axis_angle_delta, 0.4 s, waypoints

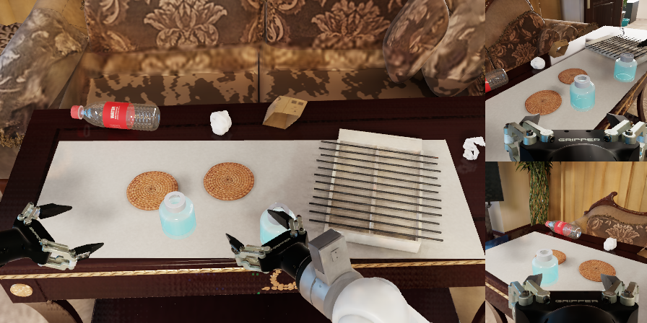R 580 8 131, 77 54 -34, 58 -82 0, 85. L 580 286 129, 62 -62 -47, -73 -68 -7, 99. Camera 8 -3 886, 69 2 -72, 1 -100 -2

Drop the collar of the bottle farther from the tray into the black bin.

right position: 2.6 5.9 -0.1; rotation: -0.41 0.48 0.77 5.6; gripper: 7.5
left position: 3.8 -3.0 -0.5; rotation: 0.23 0.45 -0.86 12.3; gripper: 9.8
